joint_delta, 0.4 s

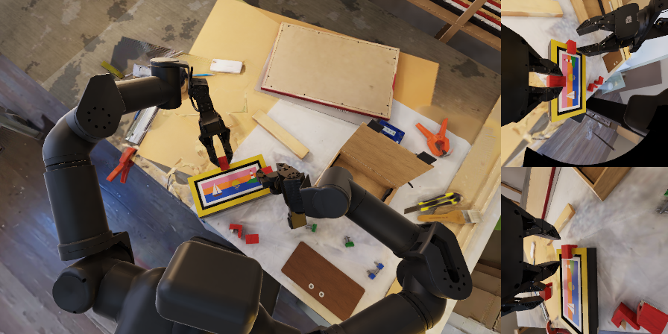R joints 94 -134 -96 -119 50 -46 54, 409 -12 106, 39 35 -85, -64 77 3, 56. L joints 65 149 30 -75 61 -45 -73, 384 136 114, -52 -43 -73, -63 77 -1, 29. Camera 158 -38 957, 27 9 -96, 36 -93 1

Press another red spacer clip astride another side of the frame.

R500500500500500500500501 L518496504510523498482471
